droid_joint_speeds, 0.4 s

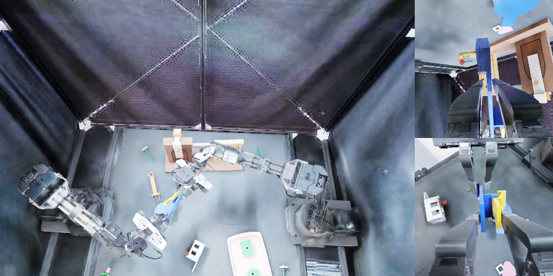R joints -21 18 -11 53 69 -86, 30 67 251, -59 52 -61, 64 77 3, 23. L joints -33 -2 32 54 68 73, -35 108 180, 60 -46 -66, 64 77 4, 10. Camera -240 -37 1267, 44 1 -90, 4 -100 1

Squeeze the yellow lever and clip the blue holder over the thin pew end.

[0.00, 0.00, 0.00, 0.00, 0.00, 0.01, 1.00, 0.00, 0.00, 0.00, 0.02, 0.00, 0.00, 0.58]
